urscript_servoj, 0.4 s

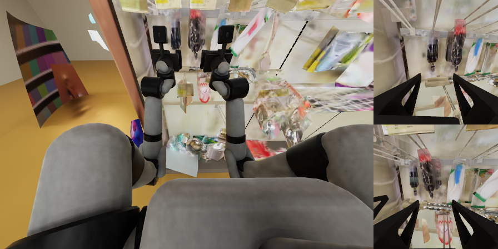R joints -7 -8 -21 -141 -7 48 7, 596 -44 187, 96 17 22, 17 -99 0, 68. L joints -9 1 -4 -142 8 48 2, 612 126 184, 97 -16 21, -17 -99 0, 67. Torso joints 548. Base. Camera 65 61 289, 70 0 -71, -1 -100 0
servoj([-0.1192, -0.1416, -0.3713, -2.4529, -0.1273, 0.8460, 0.1212]) # right
rq_move(63) # right
servoj([-0.1590, 0.0178, -0.0695, -2.4780, 0.1376, 0.8359, 0.0386]) # left
rq_move(64) # left
set_torso([0.548])
set_base([0.000, 0.000, 0.0000])

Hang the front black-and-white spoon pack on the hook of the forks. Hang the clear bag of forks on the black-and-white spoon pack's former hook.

rq_move(61) # right
rq_move(61) # left
set_base([0.020, 0.006, 0.0031])
